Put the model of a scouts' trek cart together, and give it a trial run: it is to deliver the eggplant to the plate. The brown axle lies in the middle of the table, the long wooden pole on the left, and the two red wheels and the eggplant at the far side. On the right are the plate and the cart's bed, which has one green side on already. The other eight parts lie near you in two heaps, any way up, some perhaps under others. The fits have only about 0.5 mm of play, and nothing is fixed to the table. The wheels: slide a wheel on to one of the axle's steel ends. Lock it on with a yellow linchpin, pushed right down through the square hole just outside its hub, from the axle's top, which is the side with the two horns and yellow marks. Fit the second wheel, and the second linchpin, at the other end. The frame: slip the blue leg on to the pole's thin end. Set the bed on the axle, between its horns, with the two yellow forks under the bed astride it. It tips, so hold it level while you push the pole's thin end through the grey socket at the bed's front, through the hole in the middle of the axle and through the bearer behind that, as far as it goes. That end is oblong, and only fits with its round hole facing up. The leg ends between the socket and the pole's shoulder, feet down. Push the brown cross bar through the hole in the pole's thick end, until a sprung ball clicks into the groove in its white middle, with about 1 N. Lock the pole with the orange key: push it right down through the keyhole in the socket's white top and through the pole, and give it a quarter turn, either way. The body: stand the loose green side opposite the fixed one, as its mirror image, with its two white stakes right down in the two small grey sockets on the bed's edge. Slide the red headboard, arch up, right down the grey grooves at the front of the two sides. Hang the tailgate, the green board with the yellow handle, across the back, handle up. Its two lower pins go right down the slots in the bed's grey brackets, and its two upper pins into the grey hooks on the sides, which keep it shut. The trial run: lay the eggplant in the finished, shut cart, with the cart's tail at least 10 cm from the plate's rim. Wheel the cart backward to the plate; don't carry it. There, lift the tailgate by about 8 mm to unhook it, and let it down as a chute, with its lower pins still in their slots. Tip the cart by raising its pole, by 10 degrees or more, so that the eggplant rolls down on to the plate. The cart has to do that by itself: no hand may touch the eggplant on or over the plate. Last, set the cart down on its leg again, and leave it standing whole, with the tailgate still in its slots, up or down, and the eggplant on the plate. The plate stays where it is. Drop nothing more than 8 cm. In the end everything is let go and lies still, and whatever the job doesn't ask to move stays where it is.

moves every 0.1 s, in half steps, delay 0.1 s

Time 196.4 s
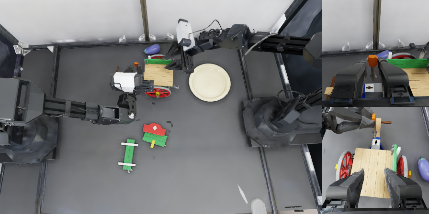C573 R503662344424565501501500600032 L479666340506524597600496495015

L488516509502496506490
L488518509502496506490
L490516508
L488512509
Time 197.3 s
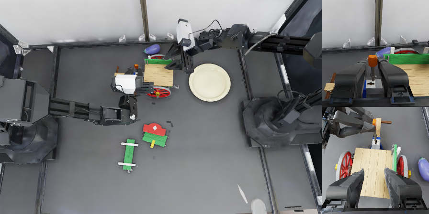C573 R503662344424565501502500600032 L478670340504524597600497496015

L492500508
L496500504
hold
hold
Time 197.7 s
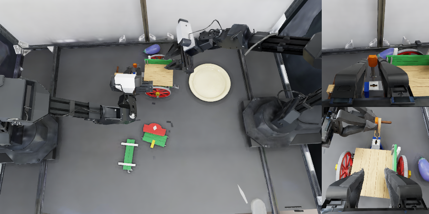C573 R503662344424565501502500600032 L477670341503524597600498497015

hold
L508492500500500496490
L516484501500500492490
L516484501502500492490
L514488501
L506500500498500498490
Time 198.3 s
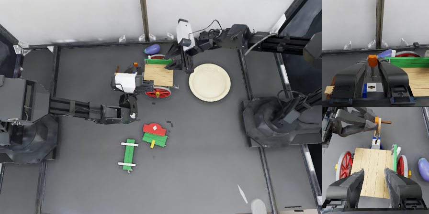C573 R503662344424565501502500600032 L478669341504523597600497497015

L502506498498502500490
L500510498496500502490
L496516496496500504490
L496516496496500504490
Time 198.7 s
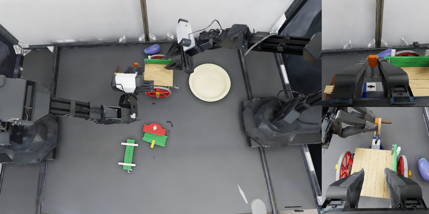C573 R503662344424565501502500600032 L478670341504524597600497497015

L496516496496502506490
L498512496
L500506496
hold
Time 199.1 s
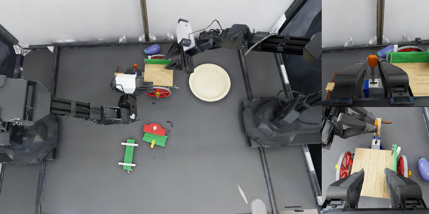C573 R503662344424565501502500600032 L477672341504525597600499497015

hold
hold
hold
hold
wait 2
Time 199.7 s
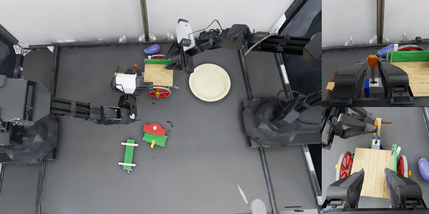C573 R503662344424565501502500600032 L477672341503526597600500496015

hold
L502502498
L502502496
L502504500
L502506500
L502508500
L502508500
L502510498
L500512500500498496490
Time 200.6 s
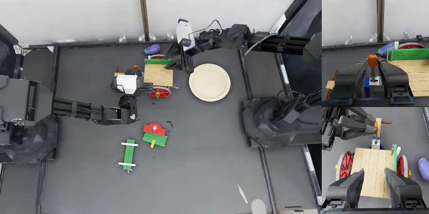C573 R503662344424565501502500600032 L477674341503526597600501496015

L498516500
L500516500
L500516500
L500516500
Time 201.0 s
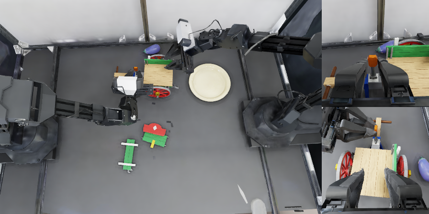C573 R503662344424565501502500600032 L477676341503526596600500497015

L500514500
L500516500
L500510500
L500506500
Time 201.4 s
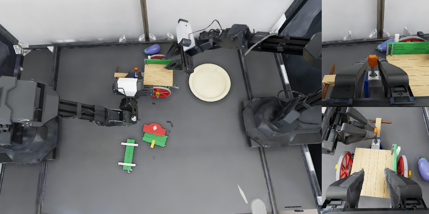C573 R503662344424565501502500600032 L477678341503526597600500497015

L500508500
L500506502
L500508500
L498508502
L500500500500500500490
L500500500
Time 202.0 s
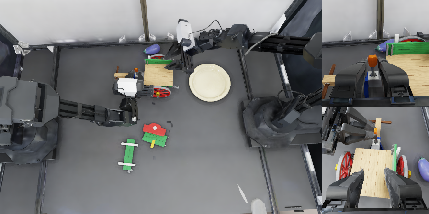C573 R503662344424565501502500600032 L477678341503525597600500497015

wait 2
L502498500498516498490
L502492502498530496490
L502492502498540496490
L500492502498544498490
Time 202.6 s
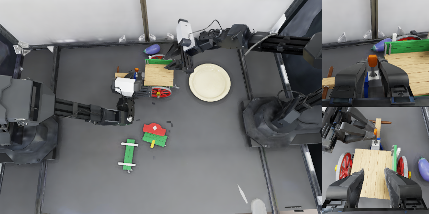C573 R503662344424565501502500600032 L477678341517525595598499482015

L500492502498544500490
L500494500498544500490
L500494500500544500490
L498492500500544498490
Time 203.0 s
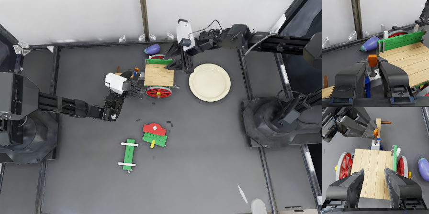C573 R503662344424565501502500600032 L477678341539526588592499460015

L498492500502544498490
L498492500502544500490
L498492500502544500490
L498492500502544500490
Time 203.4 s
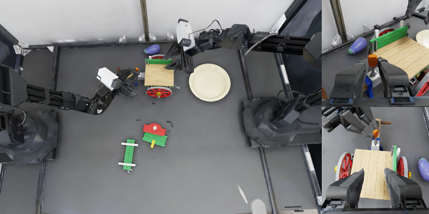C573 R503662344424565501502500600032 L477678341561526575578499437015

L498492500502544500490
L498494500502544500490
L500488502504544498490
L502484504504544498490
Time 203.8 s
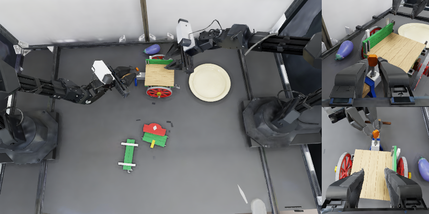C573 R503662344424565501502500600032 L477678342580526554556499417015

L502488504504542498490
L500496504502538500490
L500496504504528500490
L500500504502530500490
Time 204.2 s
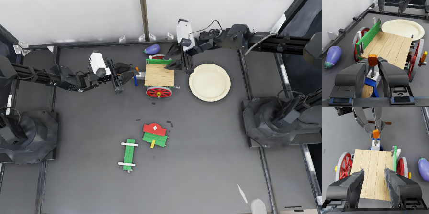C573 R503662344424565501502500600032 L477678342590526536537500407015

L502498504502536498490
L500498508500540498490
L498496508502542500490
L494502504500544500490
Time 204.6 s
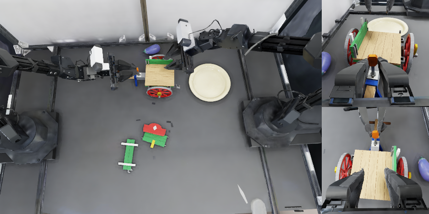C573 R503662344424565501502500600032 L477678342595526515516500401015

L492506500498542502490
L492504502500528500490
L496504502500512500490
L498504502
